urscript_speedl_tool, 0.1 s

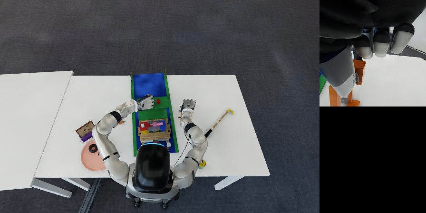R 176 1020 606, 4 98 17, -20 17 -96, 17, tips -10 -83 123, -12 -112 123, -1 -83 78, 13 -85 73, 29 -88 66. L -56 932 590, -6 84 54, 99 -1 12, 17, tips 22 76 132, 19 106 130, 19 80 82, 32 83 74, 44 86 63. Camera 1119, 2 86 51, 100 -2 0

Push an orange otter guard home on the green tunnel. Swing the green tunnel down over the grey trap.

speedl(in_tool([0.000, 0.000, 0.000, 0.00, 0.00, 0.00]), a=5) # right
rq_move(255) # right
set_thumb([0.000, 0.000, 0.000]) # right
set_index([0.000, 0.000, 0.000]) # right
set_middle([0.000, 0.000, 0.000]) # right
set_ring([0.000, 0.000, 0.000]) # right
set_little([0.000, 0.000, 0.000]) # right
speedl(in_tool([-0.094, 0.002, -0.073, 0.00, 0.00, 0.00]), a=5) # left
rq_move(255) # left
set_thumb([0.000, 0.000, 0.000]) # left
set_index([0.000, 0.000, 0.000]) # left
set_middle([0.000, 0.000, 0.000]) # left
set_ring([0.000, 0.000, 0.000]) # left
set_little([0.000, 0.000, 0.000]) # left
